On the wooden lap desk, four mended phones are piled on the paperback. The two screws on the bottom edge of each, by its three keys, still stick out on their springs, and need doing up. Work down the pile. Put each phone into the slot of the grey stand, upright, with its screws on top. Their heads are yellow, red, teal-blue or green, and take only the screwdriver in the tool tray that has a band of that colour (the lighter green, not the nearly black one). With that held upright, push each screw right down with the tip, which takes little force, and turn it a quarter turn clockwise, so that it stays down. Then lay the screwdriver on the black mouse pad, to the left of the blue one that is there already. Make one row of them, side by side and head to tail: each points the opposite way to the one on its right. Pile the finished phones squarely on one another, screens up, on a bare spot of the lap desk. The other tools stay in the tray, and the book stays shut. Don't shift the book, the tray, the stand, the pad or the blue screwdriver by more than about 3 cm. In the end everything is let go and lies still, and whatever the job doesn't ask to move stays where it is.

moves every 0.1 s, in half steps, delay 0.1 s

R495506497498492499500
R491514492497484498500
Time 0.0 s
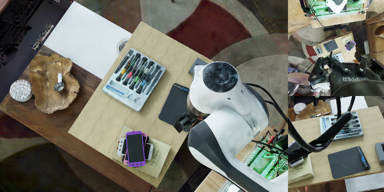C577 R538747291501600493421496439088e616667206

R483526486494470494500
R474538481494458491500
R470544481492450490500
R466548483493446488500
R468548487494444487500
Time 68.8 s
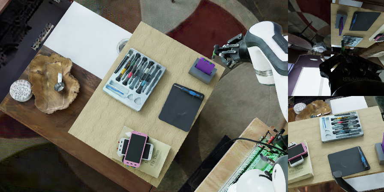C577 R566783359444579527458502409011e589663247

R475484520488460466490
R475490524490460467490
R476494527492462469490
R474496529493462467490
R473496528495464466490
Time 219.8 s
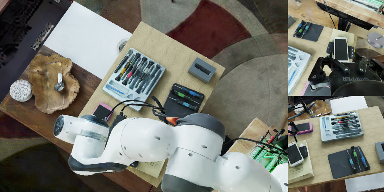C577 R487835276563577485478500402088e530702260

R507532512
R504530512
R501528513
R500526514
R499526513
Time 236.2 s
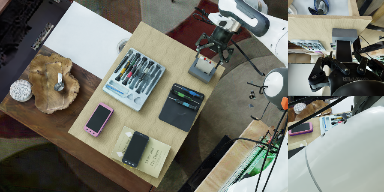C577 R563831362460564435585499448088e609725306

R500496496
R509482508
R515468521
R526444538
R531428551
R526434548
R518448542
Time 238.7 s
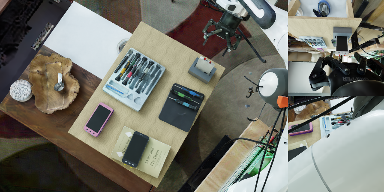C577 R568817371460564434585499448080e607728307

R435450490533500481460
R443460482530500483460
R438472467533500478462
R434486462537500476473
R452498464529500481483
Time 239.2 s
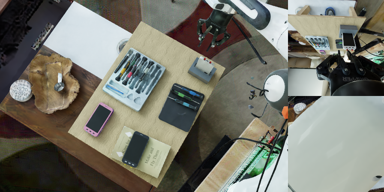C577 R557810372466577446585500447028e604710302

R447502461531500477493
R442506465538500474500
R456506472533500478500
R447506468535498475500
R441508469541498474500
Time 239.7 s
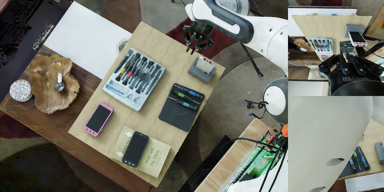C577 R544810368476589461584500446016e598695294

R454506475533498478500
R445508472536498478500
R440510476539498475500
R455510481535498479500
R446512477537498479500
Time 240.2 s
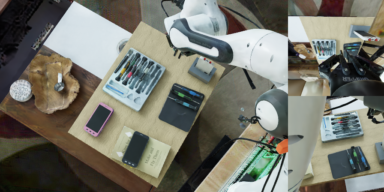C577 R532813365488597480584499446016e589688288

R439514480540500478500
R453510484535500482500
R442514479536498480500
R436516481539498480500
R446512484534498484500
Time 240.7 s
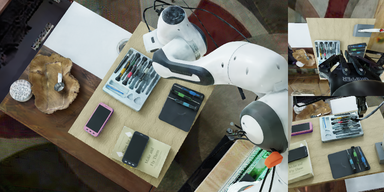C577 R521816362502600499584498446016e579685284

R435516480534498484500
R429520481537498483500
R439518485533496486500
R427526480533496486500
R419536482535496487500
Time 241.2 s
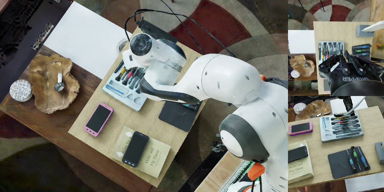C577 R510819359517597520583497445016e567685280

R429536488529496488500
R422546488530496486500
R420552492532496483500
R428548494530498483500
R423558491530498483500
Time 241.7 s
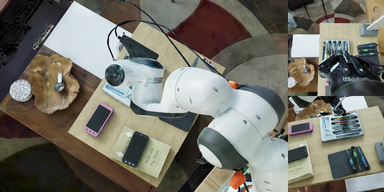C577 R499824356526588539584499445016e554690276

R422564493531498482500
R423568494530498483500
R432572495526496486500
R442570498519496489500
R456562502515496491500
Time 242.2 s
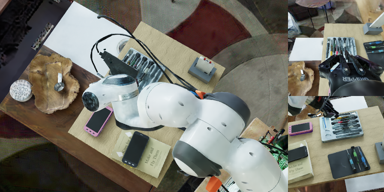C577 R487833353536577553583499445016e540701274

R463554505513498494500
R471546505510498495500
R475538503507498497500
R479534499506496499500
R482532498
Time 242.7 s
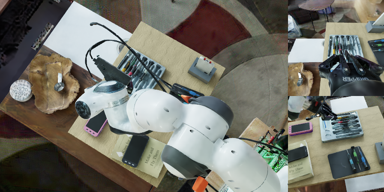C577 R483839353539572557583499444016e534710273

R486534496
R484536495
R485536493
R485530493e484526495
R487526494e485522493
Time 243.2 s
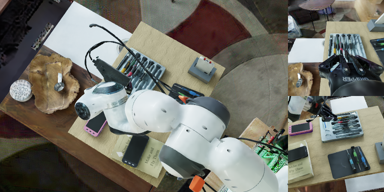C577 R483842354539571558583499445016e532713273

R485522493
R486522489
R486522489
R487524487
R489522488
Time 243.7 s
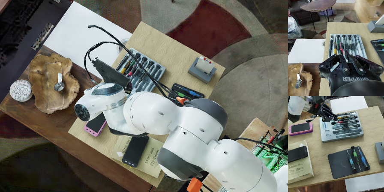C577 R482843354539570560584499445016e531714273

R489518491
R493510496
R496504500
hold
hold
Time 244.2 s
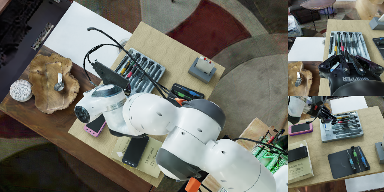C577 R481845353538571559584500446016e530715273

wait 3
R507504507
R509510515
R509510515
R507516514
R504518512
